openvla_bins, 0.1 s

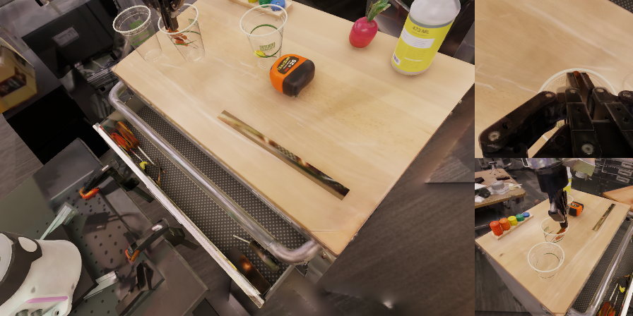R -138 -283 567, 12 67 73, -92 -20 33, 8. Camera 451, -20 -46 -86

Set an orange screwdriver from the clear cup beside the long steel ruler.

128 126 126 128 128 128 1
